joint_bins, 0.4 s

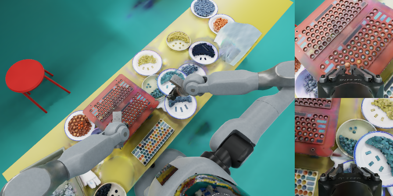R joints -88 -7 26 127 109 -41 29, 353 -331 130, 32 9 -94, 26 -97 0, 20. L joints -44 -71 104 -113 -142 18 -38, 416 -8 127, 30 -17 -94, -65 -76 -7, 14. Camera 154 26 1148, 25 -24 -94, -68 -73 0

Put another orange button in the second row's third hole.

155 84 73 116 127 167 87 50 139 126 120 127 127 123 116 0
